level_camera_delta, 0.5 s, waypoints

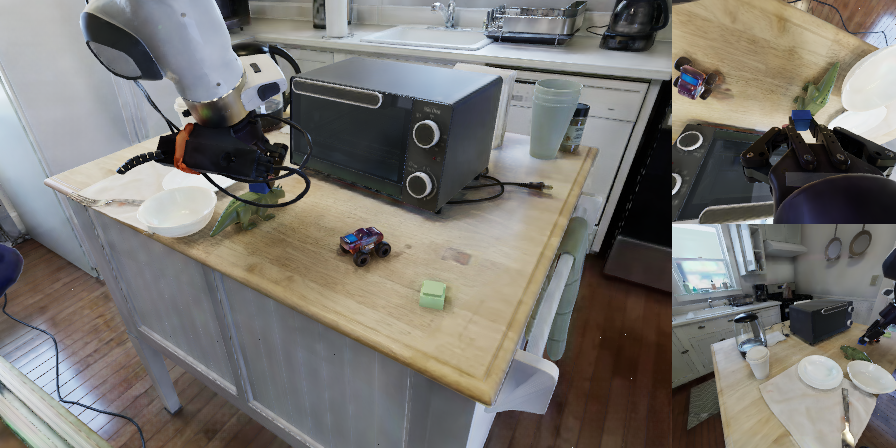R -140 320 631, 11 89 44, -95 -4 31, 31. Camera 412, -2 55 84, 100 4 0

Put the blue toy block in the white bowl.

R368514517499496495469
